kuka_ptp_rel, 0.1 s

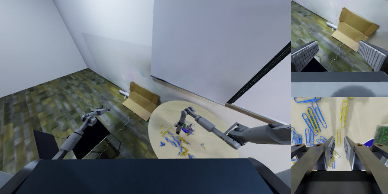R joints -76 83 73 -76 24 85 -25, 409 -347 32, -7 -11 -99, 79 -61 1, 22. L joints 74 103 -93 -80 8 42 -19, 615 426 184, 76 -3 -65, -1 -100 3, 81. Torso joints 307. Base. Camera 59 -2 904, 71 0 -70, -1 -100 -1

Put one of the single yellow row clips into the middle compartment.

R: PTP_REL {A1 0.01, A2 0.04, A3 -0.04, A4 0.11, A5 -0.04, A6 -0.30, A7 -0.36}
R: GRIP(18.8)
